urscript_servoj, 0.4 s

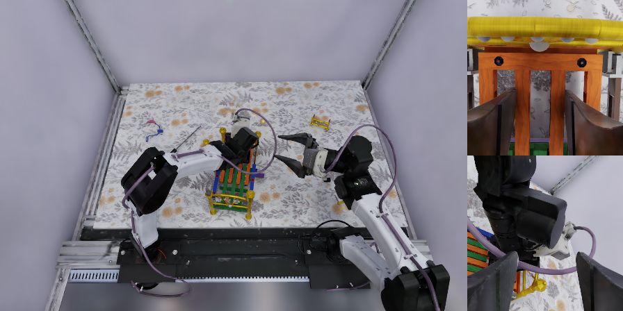R joints 12 48 34 17 -64 -40, 228 -108 301, 23 97 3, 70 -19 69, 53. L joints -49 109 71 -15 -27 -30, 352 8 65, 71 -11 -70, -15 -99 1, 42. Camera -180 10 949, 51 2 -86, 0 -100 -2
servoj([0.2097, 0.8410, 0.6018, 0.2972, -1.1182, -0.7040]) # right
rq_move(97) # right
servoj([-0.8486, 1.8957, 1.2433, -0.2548, -0.4689, -0.5318]) # left
rq_move(130) # left

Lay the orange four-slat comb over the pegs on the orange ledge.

rq_move(96) # right
servoj([-0.8505, 1.8966, 1.2468, -0.2715, -0.4694, -0.5340]) # left
rq_move(85) # left
